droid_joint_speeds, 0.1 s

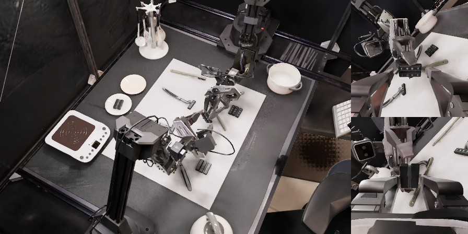R joints 15 24 51 23 -68 40, -43 -7 80, 11 98 -14, 69 -17 -70, 27. L joints -5 25 54 2 -72 43, -40 12 84, -10 -99 -14, -68 17 -72, 55. Camera -244 589 989, 27 -49 -83, -88 -48 0

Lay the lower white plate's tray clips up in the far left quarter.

[0.00, 0.00, 0.00, 0.00, 0.00, 0.00, 1.00, -0.01, 0.02, 0.00, 0.01, -0.03, -0.01, 0.73]
